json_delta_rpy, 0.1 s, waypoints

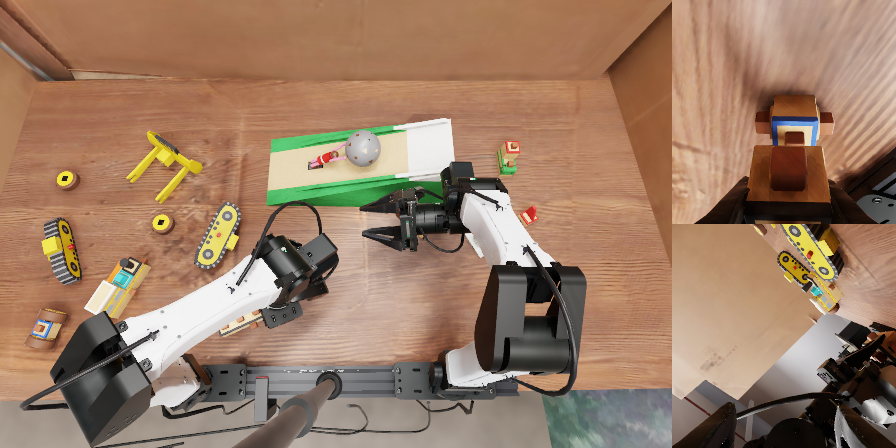R 287 -93 185, 2 98 -20, -72 -12 -69, 44. L 146 92 91, -9 23 -97, -92 -40 -1, 32. Camera 53 -33 850, 33 0 -95, -1 -100 0

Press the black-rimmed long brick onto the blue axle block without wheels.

{"right": {"position": {"x": 2.1, "y": 0.3, "z": 2.5}, "rotation": {"roll": 0.0, "pitch": -0.4, "yaw": 0.0}, "grip": 0.51}, "left": {"position": {"x": -8.8, "y": 12.9, "z": -12.2}, "rotation": {"roll": 2.3, "pitch": 0.8, "yaw": 0.6}, "grip": 0.00}}
